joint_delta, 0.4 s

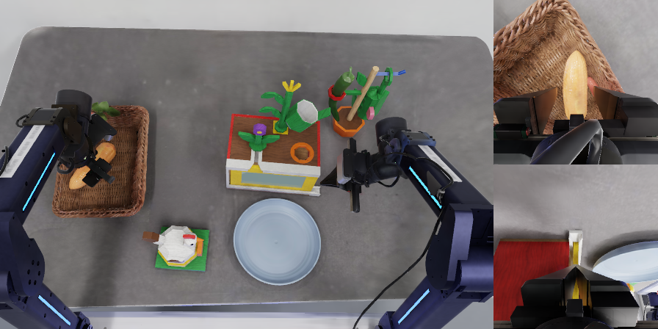R joints -2 106 71 -51 -40 -87, 345 -202 65, 5 64 -77, -100 7 -1, 0. L joints 1 101 79 -56 -13 36, 364 346 85, 14 22 -97, 54 80 26, 51. Camera 11 10 865, 43 -3 -90, 0 -100 4

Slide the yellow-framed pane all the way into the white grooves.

R527498495525502534500 L500500500500500500501
